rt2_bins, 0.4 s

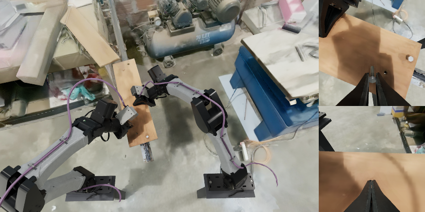R 363 110 814, -24 83 -51, 96 28 1, 0. L 233 125 853, 32 -50 -80, -80 -60 6, 9. Camera -90 -15 1625, 47 1 -88, -2 -100 -2

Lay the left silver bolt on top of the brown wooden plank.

0 128 129 131 130 127 130 255 138 129 116 85 100 132 255
